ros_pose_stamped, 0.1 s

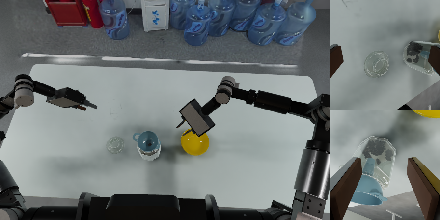R 402 -126 193, -12 45 -88, -77 -61 -21, 39. L 489 314 237, 6 -56 -83, -14 -83 55, 74. Camera 30 -46 1162, 44 0 -90, 2 -100 1
right_pose: {position: {x: 0.4023, y: -0.1258, z: 0.1931}, orientation: {x: -0.884, y: 0.400, z: 0.154, w: 0.188}}
right_gripper: {position: 0.0390}
left_pose: {position: {x: 0.4891, y: 0.3143, z: 0.2374}, orientation: {x: 0.954, y: -0.056, z: 0.050, w: 0.290}}
left_gripper: {position: 0.0739}

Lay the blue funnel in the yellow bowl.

right_pose: {position: {x: 0.4079, y: -0.0668, z: 0.2044}, orientation: {x: -0.840, y: 0.482, z: 0.190, w: 0.161}}
right_gripper: {position: 0.0513}
left_pose: {position: {x: 0.4891, y: 0.3144, z: 0.2375}, orientation: {x: 0.954, y: -0.056, z: 0.050, w: 0.290}}
left_gripper: {position: 0.0740}
